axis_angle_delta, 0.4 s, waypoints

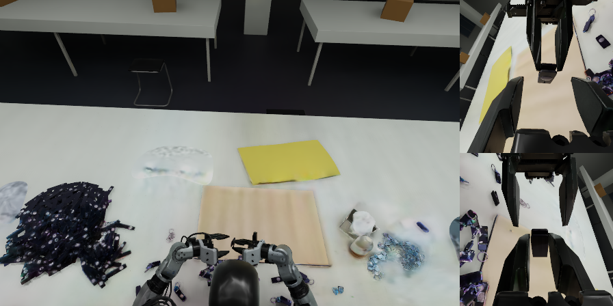R 266 14 202, 26 90 -35, 74 4 67, 17. L 263 45 204, 34 -89 -31, -73 -4 -68, 49. Camera -101 22 1073, 68 4 -73, 8 -100 2

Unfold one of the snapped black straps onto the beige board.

right position: 0.0 0.0 -0.1; rotation: 0.24 -0.97 -0.03 0.2; gripper: 0.0
left position: 0.3 -1.0 -0.4; rotation: -0.57 0.73 -0.37 1.0; gripper: 3.8
